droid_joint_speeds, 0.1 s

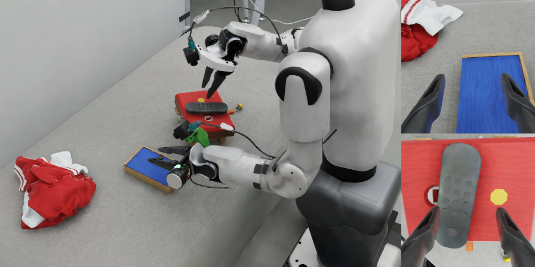R joints -44 -11 40 -4 29 -1 89, 299 -22 132, 30 24 -92, 72 -70 5, 41. L joints 1 4 0 3 -1 1 0, 299 191 79, 97 4 -23, 3 -100 -7, 41. Camera -232 934 895, 38 -67 -64, -87 -50 1

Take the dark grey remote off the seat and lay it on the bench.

[-0.06, -0.05, 0.49, 0.30, -0.07, -0.51, -0.35, 0.00, 0.00, 0.00, 0.00, 0.00, 0.00, 0.00, 0.00, 0.00]
